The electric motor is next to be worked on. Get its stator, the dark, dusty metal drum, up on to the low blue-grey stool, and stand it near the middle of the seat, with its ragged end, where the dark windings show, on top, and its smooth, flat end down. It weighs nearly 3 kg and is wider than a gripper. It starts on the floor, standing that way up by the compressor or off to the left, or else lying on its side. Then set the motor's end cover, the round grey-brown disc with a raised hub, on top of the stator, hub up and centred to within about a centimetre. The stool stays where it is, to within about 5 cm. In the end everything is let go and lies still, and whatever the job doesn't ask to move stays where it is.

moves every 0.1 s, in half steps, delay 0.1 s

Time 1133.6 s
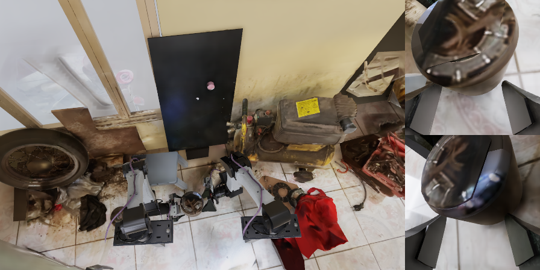C562 R500842324408531475493550586086 L477842320592534519511523403087

R496490509
R498492507
R499496504
hold
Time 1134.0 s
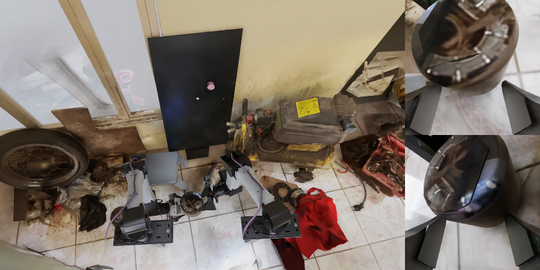C562 R499840326408529474491551586086 L477842320592534519511523403087

R504504499
R502504500
R501504498
R501504498
R503504497
R503504497
R503504497
R503504497
R497502497 L505500503
R493502498 L511498503500500498500
R491500496498498499500 L515496504503502497500
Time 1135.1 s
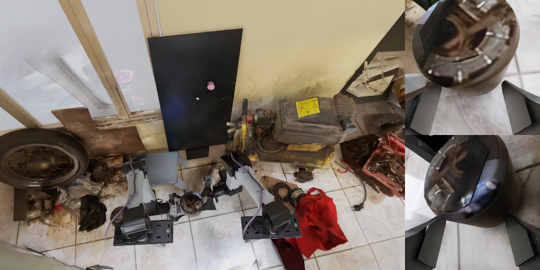C562 R499840325408529474492552585086 L477842320592534518511522403087

R486498495 L516492500507504494500
R482496492498494500500 L517488496508504492500
R479494489497494503500 L520484497512506491500
R476494487497492503500 L522482497514508488500
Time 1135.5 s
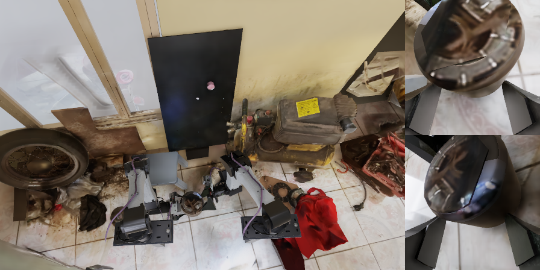C562 R499840325408529474492552585087 L478842321592535518511521403087

R474492486497492503500 L524482496514508488500
R474492486497492503494 L524482496514508488494
R476492485497492503494 L524482496514508488494
R476492487497492503494 L524482496514508488494
